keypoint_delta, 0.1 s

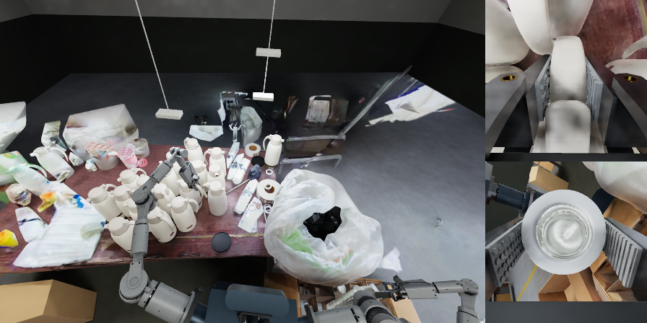R 626 978 138, -89 47 0, 42 80 42, 59. L -272 1015 713, 25 97 -5, -25 1 -97, 23. Camera 1271, 2 73 69, 100 -3 0

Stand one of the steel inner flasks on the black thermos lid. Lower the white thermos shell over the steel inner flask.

R451488528510508505468446470 L500500500506500523494500478
